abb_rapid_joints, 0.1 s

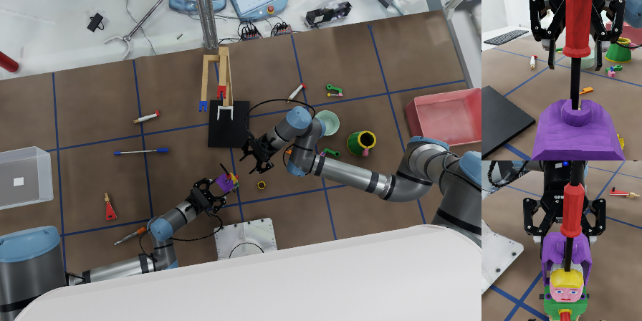R joints 36 -62 94 -37 144 -22, 338 -58 197, -31 65 -70, 90 44 0, 60. L joints -6 -104 -101 -168 -69 344, 281 54 148, 42 -76 -49, -87 -49 0, 68. Camera 155 -8 1347, 18 -3 -98, -18 -98 -1
T_ROB_R: MoveAbsJ [36.2,-62.2,94.1,-37.2,143.8,-22.5], vmax, fine, tool0;
T_ROB_R: g_MoveTo 59.7;
T_ROB_L: MoveAbsJ [-5.7,-104.3,-100.7,-167.5,-68.9,343.9], vmax, fine, tool0;
T_ROB_L: g_MoveTo 67.8;

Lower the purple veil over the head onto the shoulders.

T_ROB_R: g_MoveTo 60.2;
T_ROB_L: MoveAbsJ [-5.9,-104.7,-100.5,-167.3,-69.0,343.7], vmax, fine, tool0;
T_ROB_L: g_MoveTo 27.5;
